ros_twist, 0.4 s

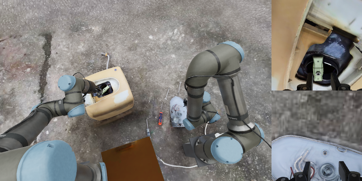R 298 -440 84, 0 0 -100, -98 -22 0, 49. L 490 189 358, 21 -27 -94, 80 59 0, 32. Camera 99 25 1245, 35 -7 -93, -20 -98 0

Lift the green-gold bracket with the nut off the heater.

right_twist: {linear: {x: 0.000, y: 0.000, z: 0.000}, angular: {x: 0.00, y: 0.00, z: 0.00}}
right_gripper: {position: 0.050}
left_twist: {linear: {x: 0.001, y: 0.002, z: -0.022}, angular: {x: -0.01, y: 0.00, z: 0.01}}
left_gripper: {position: 0.032}
